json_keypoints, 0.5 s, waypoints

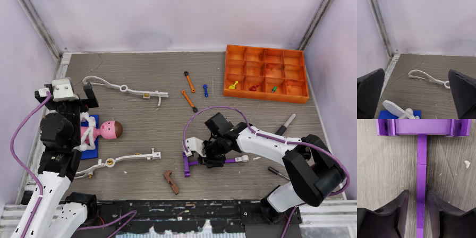R 184 -105 24, -6 50 -86, 100 9 -2, 29. L 316 312 329, 98 15 14, 16 -98 -8, 89. Camera -162 -9 962, 49 1 -87, -1 -100 -2
{"right": {"points": [190.6, -165.5, 128.0, 159.2, -107.6, 24.7, 208.0, -103.3, 23.9]}, "left": {"points": [198.1, 294.1, 312.4, 324.3, 258.0, 324.7, 307.0, 365.7, 333.0]}}

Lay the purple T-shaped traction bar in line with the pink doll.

{"right": {"points": [191.4, -163.5, 128.5, 163.7, -106.0, 24.0, 212.2, -102.7, 24.2]}, "left": {"points": [198.1, 294.1, 312.5, 324.3, 258.0, 324.8, 306.9, 365.7, 333.1]}}
